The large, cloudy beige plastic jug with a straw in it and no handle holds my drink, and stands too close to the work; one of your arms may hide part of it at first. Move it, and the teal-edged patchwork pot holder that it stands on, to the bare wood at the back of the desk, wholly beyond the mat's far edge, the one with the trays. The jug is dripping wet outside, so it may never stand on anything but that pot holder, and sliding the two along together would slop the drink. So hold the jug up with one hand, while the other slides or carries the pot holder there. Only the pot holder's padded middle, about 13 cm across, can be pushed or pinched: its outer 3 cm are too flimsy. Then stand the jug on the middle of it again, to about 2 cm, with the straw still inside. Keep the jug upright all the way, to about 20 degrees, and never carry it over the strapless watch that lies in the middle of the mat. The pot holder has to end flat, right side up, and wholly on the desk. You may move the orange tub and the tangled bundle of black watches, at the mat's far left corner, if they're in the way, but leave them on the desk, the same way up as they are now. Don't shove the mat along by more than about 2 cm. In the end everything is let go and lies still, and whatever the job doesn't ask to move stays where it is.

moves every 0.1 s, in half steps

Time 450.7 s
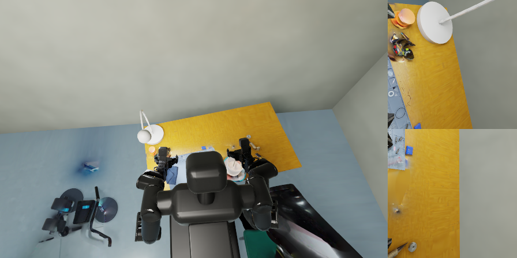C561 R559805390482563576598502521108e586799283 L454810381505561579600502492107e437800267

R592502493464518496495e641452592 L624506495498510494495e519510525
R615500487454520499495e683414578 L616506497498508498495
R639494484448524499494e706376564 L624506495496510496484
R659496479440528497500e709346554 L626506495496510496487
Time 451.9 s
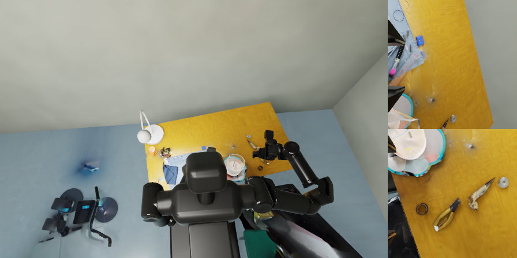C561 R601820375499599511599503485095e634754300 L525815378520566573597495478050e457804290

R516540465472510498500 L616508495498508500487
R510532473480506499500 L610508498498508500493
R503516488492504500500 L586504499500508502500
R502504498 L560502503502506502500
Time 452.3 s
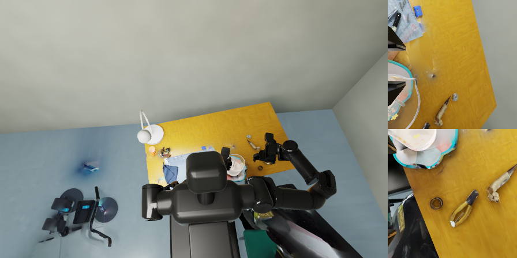C561 R603825371500600500598500481094e636748304 L544816377523567570596494474040e458802308

Re504484504 L530500502
Re504482506 L508500502
hold
hold
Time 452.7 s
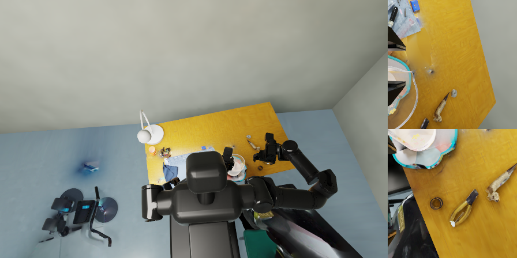C561 R603825371500600500598500481094e637746304 L547816377524567571596494473040e458801313

hold
hold
hold
hold
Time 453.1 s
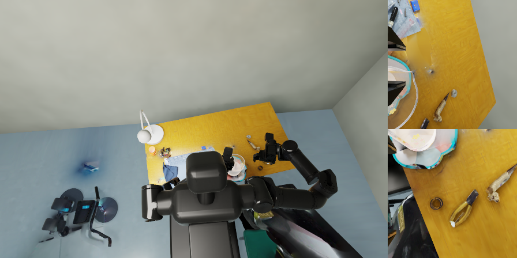C561 R602825371500600500598500481094e637746304 L547816377524567570596494473040e458801313

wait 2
L506520502
L510540503
L510558501
L506566500
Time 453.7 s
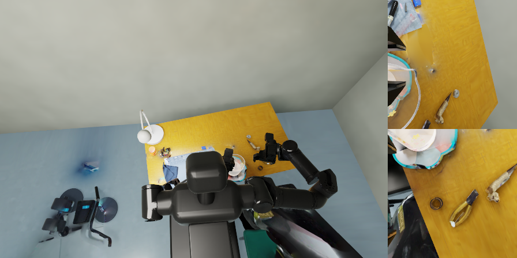C561 R602825371500600500598500481094e637746304 L549824379524566571596494473040e458801312

L502560498e486500505
L500550496e486498509
L500524500500502502460
L500508500500502502460
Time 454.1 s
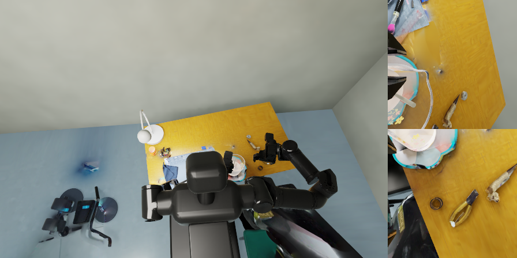C561 R602825371500600500598500481094e637746304 L549832378524567570596495473018e456801313

L500500502500500500472
L500500500500500500492
hold
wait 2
L500480500
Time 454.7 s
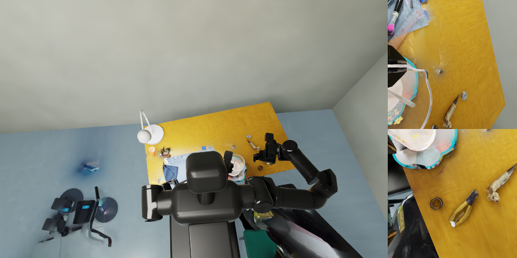C561 R602825371500600500598500481094e637746304 L549831378523567570596495473003e456801313

L500458500
L502446504
L504442508
L504464506
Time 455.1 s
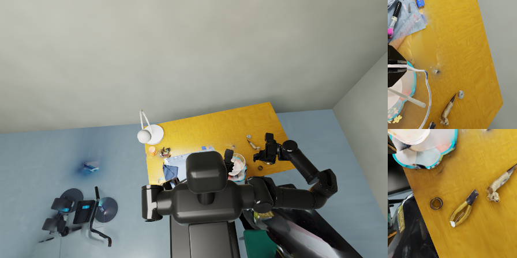C561 R602825371500600500598500481094e637746304 L548824378523568570596496473003e457801314

L504480506
L502492504
L502492504
L502492504
L502492504
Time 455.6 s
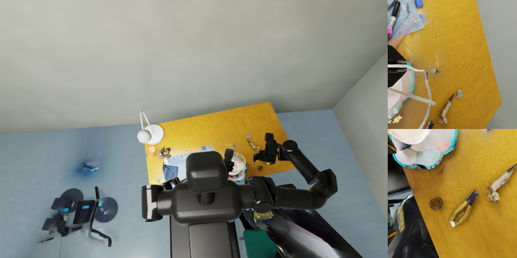C561 R602825371500600500598500481094e637746304 L549823378523568570596495473003e457800314

L502492504
L500494502
hold
hold
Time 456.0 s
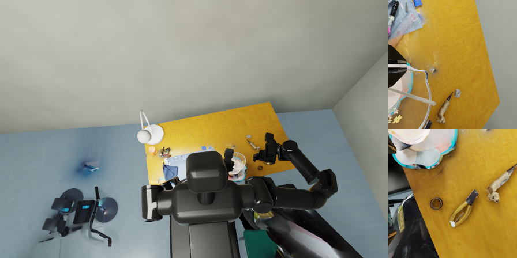C561 R602825371500600500598500481094e637746304 L549822378524567570596495473003e457800315

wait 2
L489500519
L480500537
L464502564502504500497
L454504579500506500497
